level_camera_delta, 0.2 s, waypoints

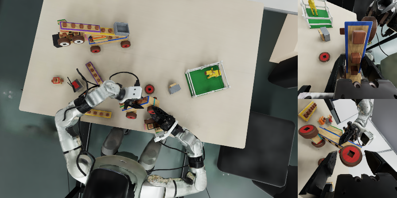R 20 734 2, -78 8 62, 13 -95 29, 68. L -24 764 34, 76 58 -30, -13 -31 -94, 31. Camera 935, 0 100 7, 100 0 0

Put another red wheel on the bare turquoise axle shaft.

R500499499500500500504 L500500500500500500469
